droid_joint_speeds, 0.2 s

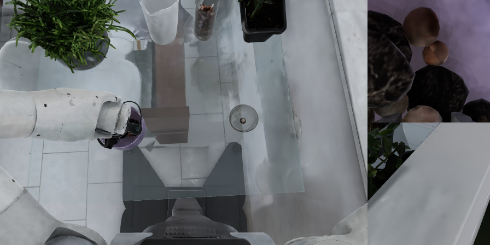R joints -13 -28 61 -45 10 37 80, 563 -500 409, 72 41 -56, 50 -87 1, 80. L joints 147 58 -107 -118 -47 33 -23, 316 244 51, 3 15 -99, -97 25 1, 29. Camera 157 12 855, 22 0 -97, 0 -100 0

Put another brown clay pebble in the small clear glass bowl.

[0.00, 0.00, 0.00, 0.00, 0.00, 0.00, 0.00, 0.00, 0.07, 0.00, 0.00, 0.04, 0.01, -0.01, 0.04, 0.63]
